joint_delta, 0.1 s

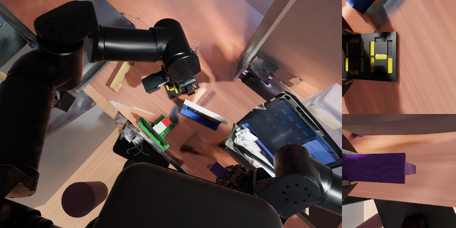R joints -46 -56 83 -138 78 -71 52, 169 -138 90, 7 16 -98, -91 41 0, 34. L joints -71 20 -102 -74 -90 -56 -13, 444 60 10, 10 -14 -98, 78 63 -1, 62. Camera 154 28 853, 19 6 -98, 31 -95 0

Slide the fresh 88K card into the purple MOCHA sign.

R500500500500500500500466 L490507503491506492499460
